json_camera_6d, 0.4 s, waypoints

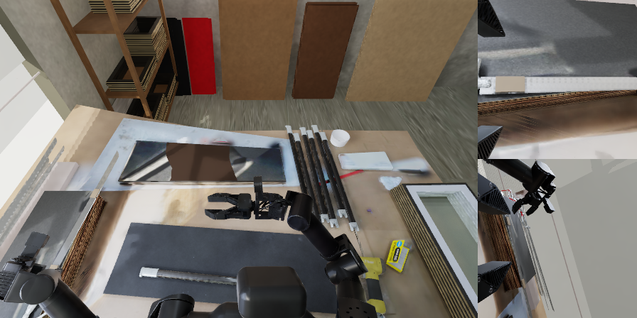R -114 172 880, -100 0 5, 4 -55 83, 61. L -746 419 915, -32 31 90, 92 32 22, 103. Camera 1185, 0 -65 -76
{"right": {"position": [-0.114, 0.172, 0.880], "rotation": [-0.026, -0.832, -0.554, 0.043, -0.555, 0.831], "gripper": 0.061}, "left": {"position": [-0.746, 0.419, 0.915], "rotation": [0.217, -0.897, 0.386, 0.923, 0.317, 0.218], "gripper": 0.103}}

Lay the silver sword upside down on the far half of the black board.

{"right": {"position": [-0.093, 0.125, 0.839], "rotation": [0.121, -0.881, -0.457, -0.035, -0.464, 0.885], "gripper": 0.062}, "left": {"position": [-0.746, 0.419, 0.916], "rotation": [0.216, -0.897, 0.386, 0.923, 0.317, 0.219], "gripper": 0.103}}
